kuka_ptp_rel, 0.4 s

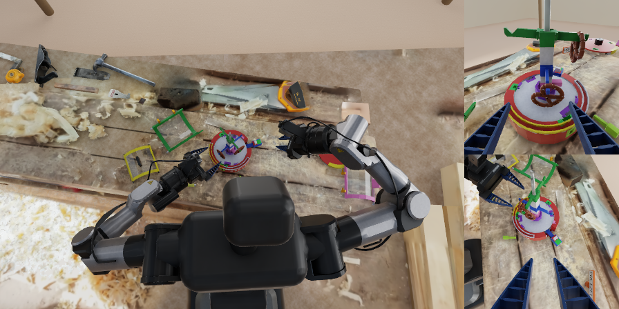R joints -32 -80 2 -127 77 -75 74, 341 -163 262, 25 54 -80, 92 -39 2, 28. L joints -2 63 -36 -121 -24 -6 25, 352 89 100, 60 -76 -25, -78 -62 0, 78. Camera -14 33 1271, 30 -2 -95, -5 -100 1

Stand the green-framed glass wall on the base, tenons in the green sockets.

R: GRIP(28.3)
L: PTP_REL {A1 1.72, A2 0.57, A3 1.35, A4 -0.67, A5 0.09, A6 -0.73, A7 0.22}
L: GRIP(78.6)
